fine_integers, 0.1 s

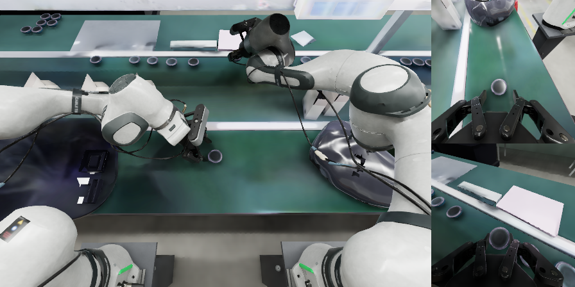R 870 -102 49, 55 29 -79, 46 -89 0, 53. L 364 30 68, -10 -54 -84, -98 18 0, 70. Camera 62 3 704, 46 -1 -89, -1 -100 0
87040,-10185,4944,-27466,-6715,-9518,5330,36425,2966,6830,17003,-20404,5064,7004

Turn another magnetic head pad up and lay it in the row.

87228,-10249,2869,-27475,-6687,-9570,1268,36423,1494,3933,17014,-20415,5140,7007
